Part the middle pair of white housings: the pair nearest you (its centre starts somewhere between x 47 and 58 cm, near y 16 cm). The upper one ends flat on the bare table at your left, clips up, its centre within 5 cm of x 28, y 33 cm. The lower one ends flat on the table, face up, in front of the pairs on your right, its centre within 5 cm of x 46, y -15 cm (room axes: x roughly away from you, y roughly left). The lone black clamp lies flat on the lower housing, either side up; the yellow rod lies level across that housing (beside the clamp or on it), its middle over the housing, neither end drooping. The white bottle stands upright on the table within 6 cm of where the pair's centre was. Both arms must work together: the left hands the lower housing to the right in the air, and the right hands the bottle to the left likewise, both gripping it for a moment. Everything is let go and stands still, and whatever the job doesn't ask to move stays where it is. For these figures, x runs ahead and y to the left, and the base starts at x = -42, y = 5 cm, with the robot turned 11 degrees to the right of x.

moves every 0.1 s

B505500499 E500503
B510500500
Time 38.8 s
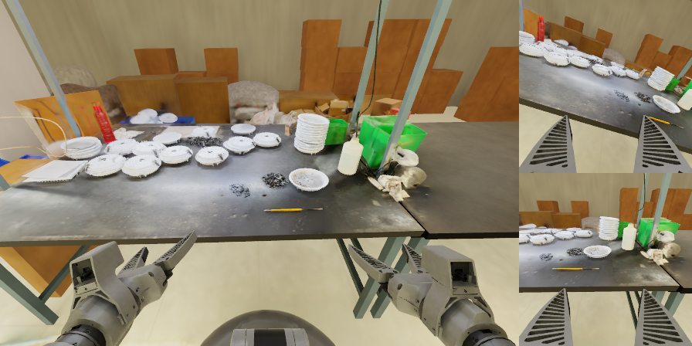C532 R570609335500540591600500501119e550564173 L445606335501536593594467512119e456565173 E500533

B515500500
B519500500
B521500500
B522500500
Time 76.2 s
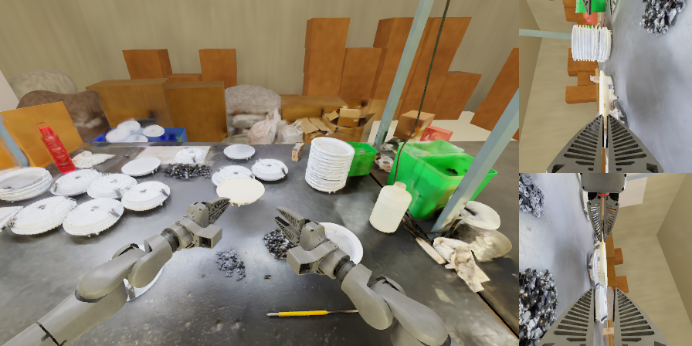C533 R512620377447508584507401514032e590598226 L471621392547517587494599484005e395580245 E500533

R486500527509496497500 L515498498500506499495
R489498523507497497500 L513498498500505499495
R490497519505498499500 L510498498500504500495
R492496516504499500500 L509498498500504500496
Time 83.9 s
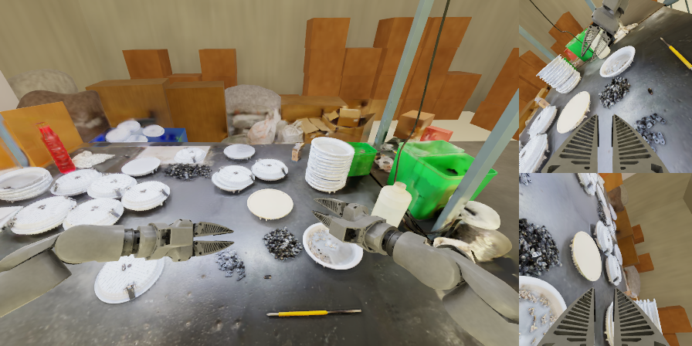C533 R546615380459532585518411542032e597594222 L478624352577545545513558420023e382558241 E500533

R531490493497510517510 L512507492490502495500
R532488494497510517508 L512507492490502495500
R532488495497510517510 L513507492490502496500
R534489496497510517507 L513507493489502496500
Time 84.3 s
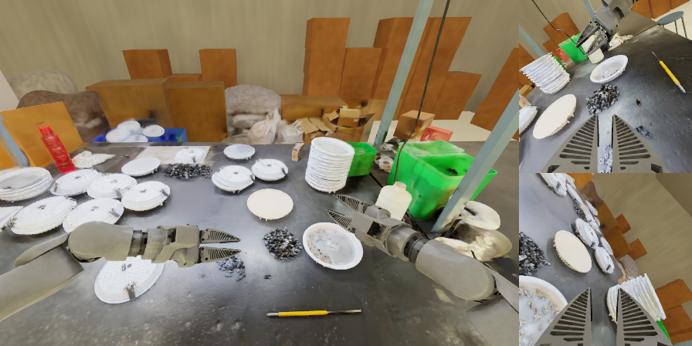C533 R559610378464527589545421542045e592594215 L484628347581546535514544411023e383560245 E500533

R535489495497510516510 L513507493489501495500
R535489495497510516507 L513507494490501495500
R535489495497511517510 L513507493490502495500
R535490495497511517508 L512505494491501496500
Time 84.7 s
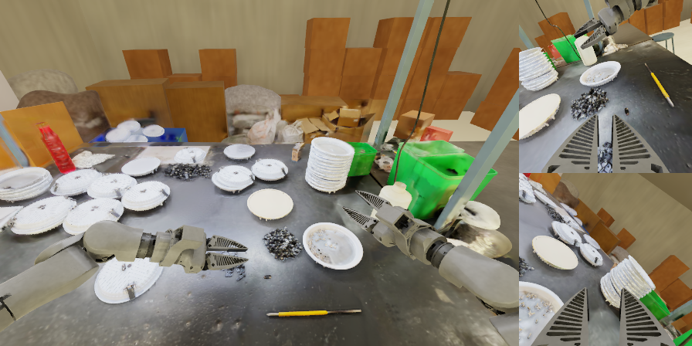C533 R572606376470524593568437538057e587595212 L489631343585546526514528405023e385564249 E500533

R535489495497510516510 L510504496492501496500
R535489495497510516507 L510505494492501496500
R536489495497511516510 L509504497494501497500
R536489495496511517507 L509504496495501498500
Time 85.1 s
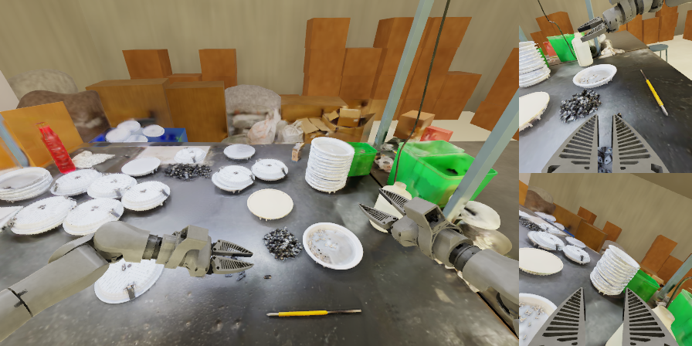C533 R586603374478523595585457530068e582596211 L493634340588544520513518402023e387567252 E500533

R536488495496511517510 L507503497495501498500
R535487496497510516508 L506503497495501497500
R533489499498509515509 L506503498496500498500
R532491501498509513506 L506502498496500498500
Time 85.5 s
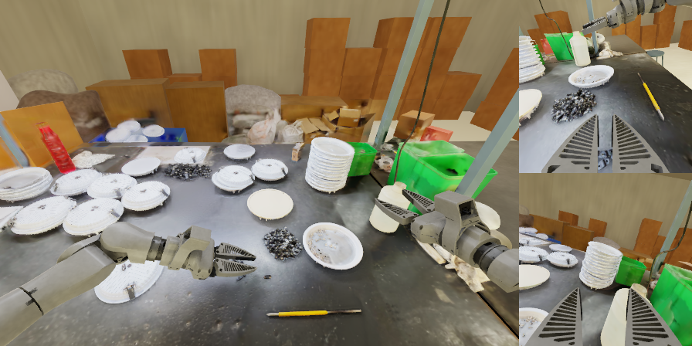C533 R599600373485524596596479520080e578598214 L495635339589543516513510401023e389569254 E500533

R527493503499508511506 L505502498497501498500
R523494505500506509500 L504502499497501499500
R521496507500505507500 L504501499498500499500
R519498507500504505500 L504501499498500499500
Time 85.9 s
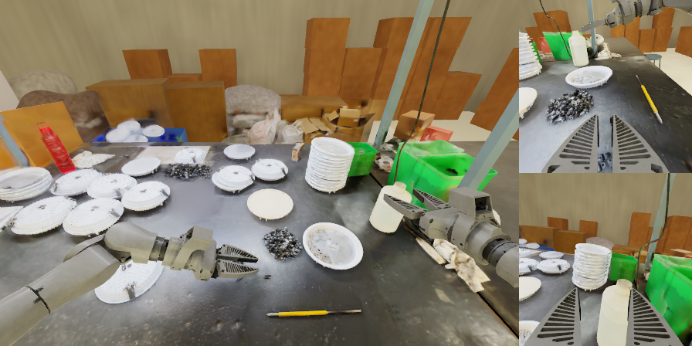C533 R606599375488524596599492514084e577600219 L496636338590542514512506401023e390570255 E500533

R515498506501503503500 L504502498e499497506
R514499506501503503500 L503501499498500499500e499496507
R512498505501503502500 L501500501499500499500
R511498504501503502500 L502500500499501499500
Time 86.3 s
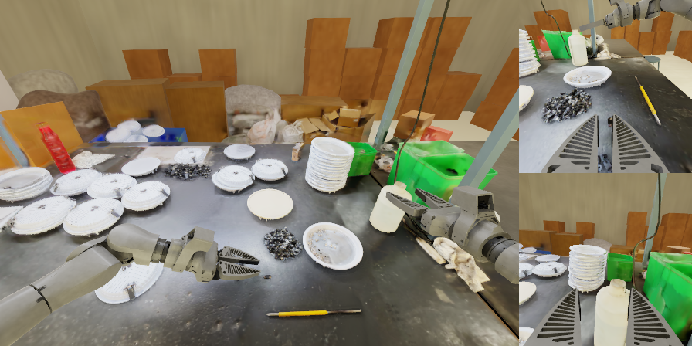C533 R609599377490523597599496511084e577601222 L497637337590541512512503401023e389570256 E500533

R510498503501502502505 L503500499
R510499503500502501505 L503500500499500499500
R510498503 L503501499498500499500
R509498503501502501500 L503501498e499497506
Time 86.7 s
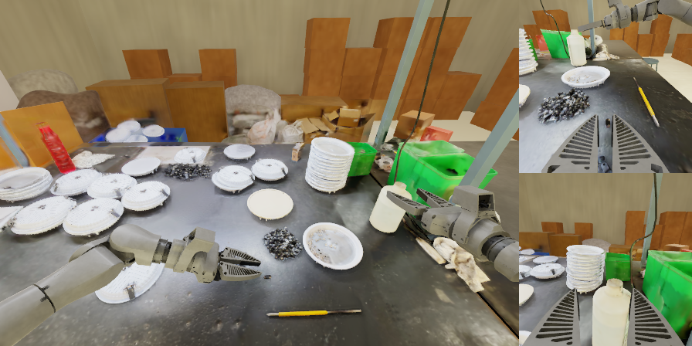C533 R611600379490523597599498510088e577602224 L498637336591540511512501401023e390570257 E500533

R509498503 L503501499498501499500e499496507
R509497503501502501500 L501500501
R507496502 L501499502
R507497500 L501499501
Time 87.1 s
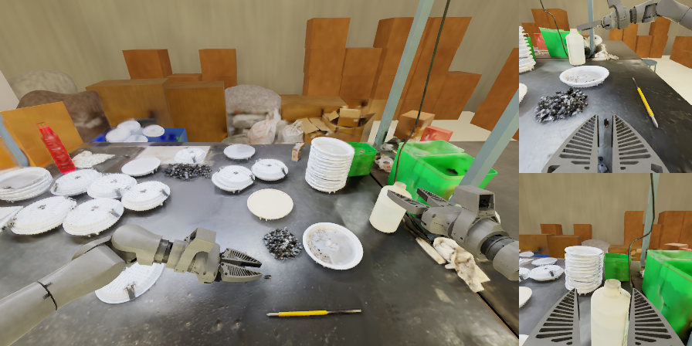C533 R611600380491522597600500510088e577602225 L499638336591540510511499401023e390570259 E500533

R507497499
R506497500
R505497500 L501499500
R505497500
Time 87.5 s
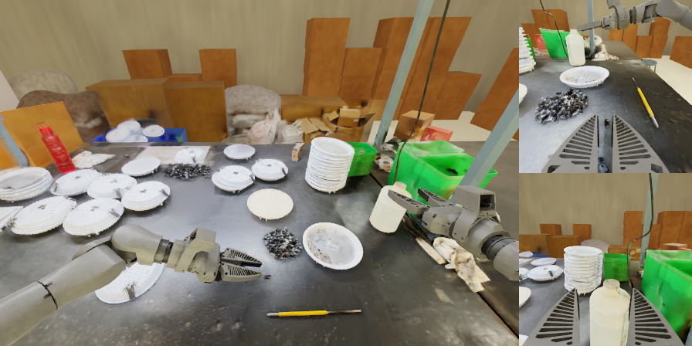C533 R612600380491522597600500509088e577602225 L499638336591540510511499401023e390570259 E500533

R504498500
R502498500
R502498500
hold
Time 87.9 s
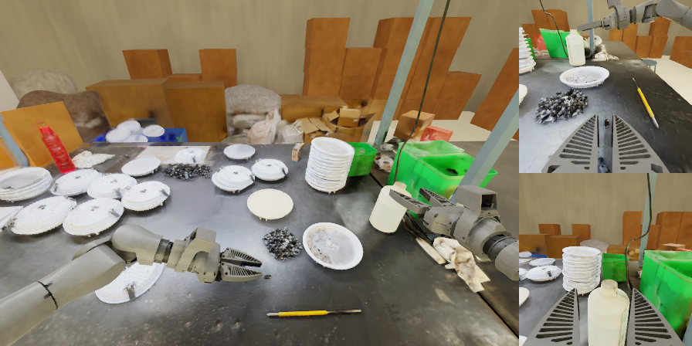C533 R613600379492522597600500508088e577602225 L499638336591540510511499401023e390570259 E500533

hold
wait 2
L502501500
L504502500
L505504500
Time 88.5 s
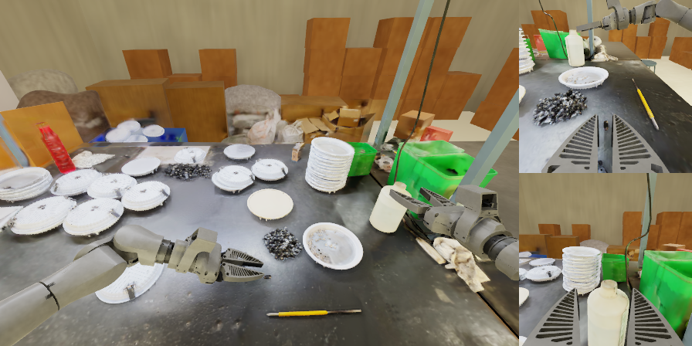C533 R613600380492522597600500508088e577602225 L500638336591539509510499401023e390570259 E500533

L503504501
L502504501
L503505501
L504505501
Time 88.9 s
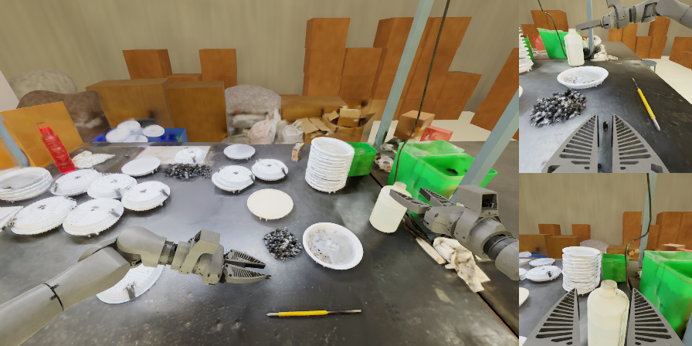C533 R613599380492522597600500508088e577602225 L502639335591539509510499401023e391571259 E500533

L503504502
L502504502
L503505501e500498504
L503505501e500498504
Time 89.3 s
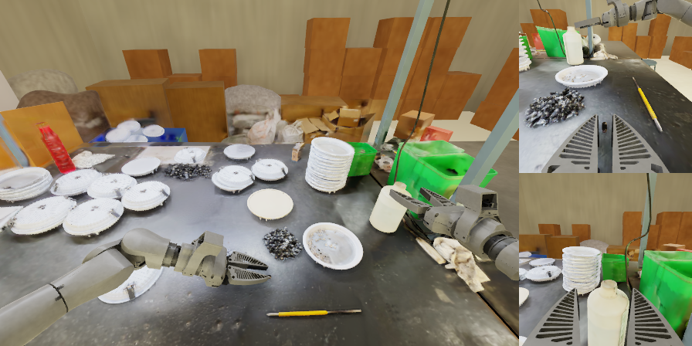C533 R613599380492522597600500508088e577602225 L503641335591540509510499401023e392572260 E500533

L501502503
L502502502
L504503501
L504504501
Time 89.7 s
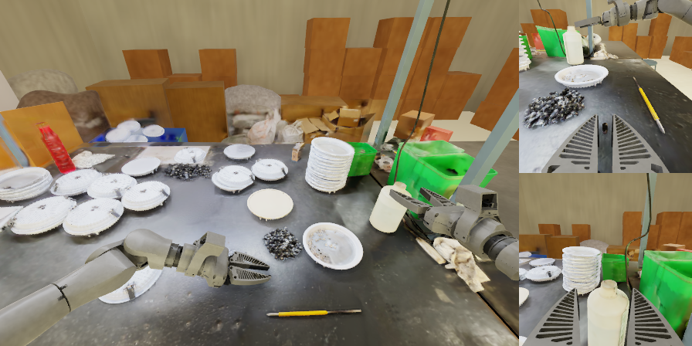C533 R613599380492522597600500508088e577602225 L505641336591540509511499401023e392572261 E500533

L502503501
L501503501
L500505501
L500505501
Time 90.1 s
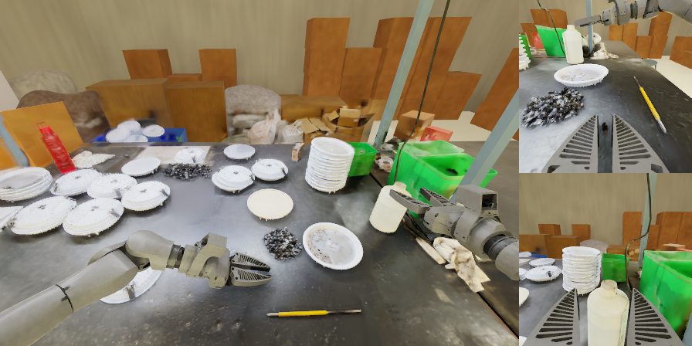C533 R613599380492522597600500508088e577602225 L505642336591540509511499401023e393573261 E500533

L500504501
L499503501
L499504501
L499504501
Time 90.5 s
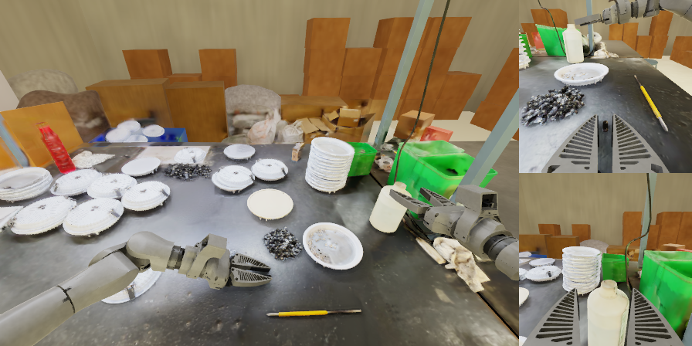C533 R613599380492522597600500508088e577602225 L505644336591540510511499401023e393574261 E500533

L500504501
L500504500
L500500500
hold
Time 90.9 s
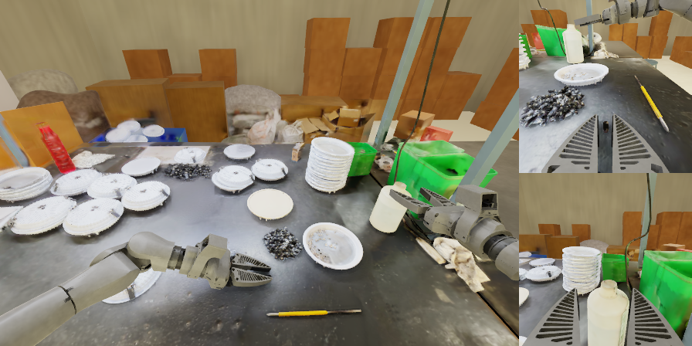C533 R613599380492522597600500508088e577602225 L506643336591539509511499401023e393574262 E500533

hold
hold
L499502501
L499503501
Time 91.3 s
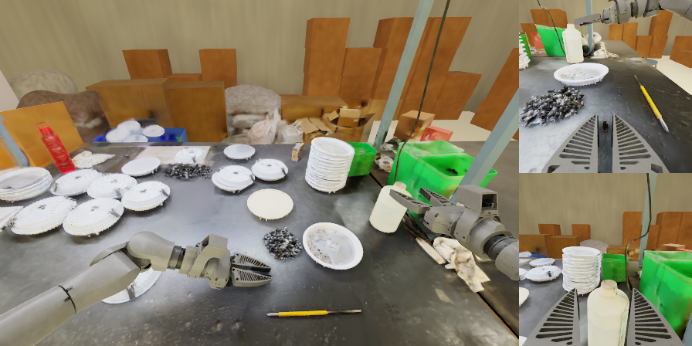C533 R613599380492522597600500508088e577602225 L505644336591540509511499401023e393574262 E500533

L500503501
L500503500
L500503500500500499477
L499503500500500500477
L499503500500500500494
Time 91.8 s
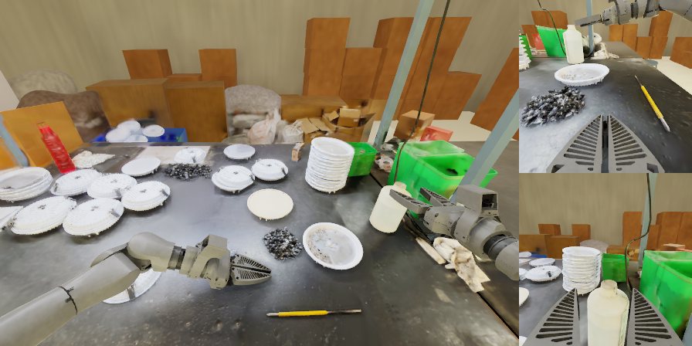C533 R613599380492522597600500508088e577602225 L506644336592539510511499401006e394574262 E500533

L499502499500500500494
L500502499500500501494
L500493499
L499484499
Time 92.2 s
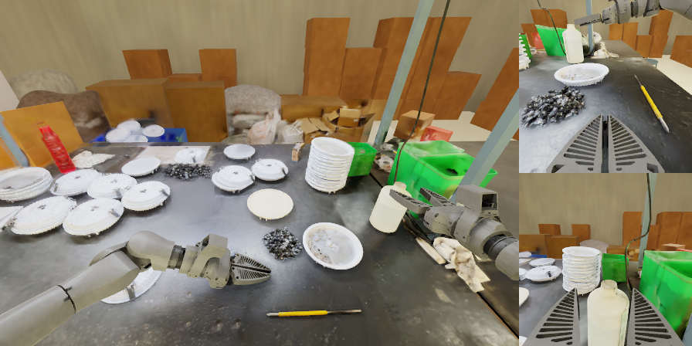C533 R613599380492522597600500508088e577602225 L505642336591540510511500401006e393573261 E500533

L500472500
L500466499
L500471498
L500479498
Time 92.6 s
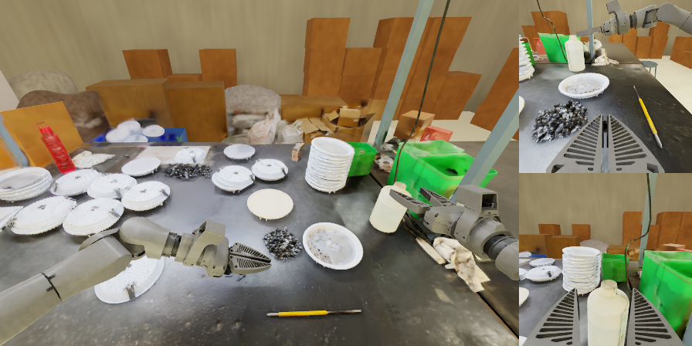C533 R613599380492522597600500508088e577602225 L505631336591540510511500401006e389568260 E500533

L501489498
L501495499
L501498499
L501498500
L501498500
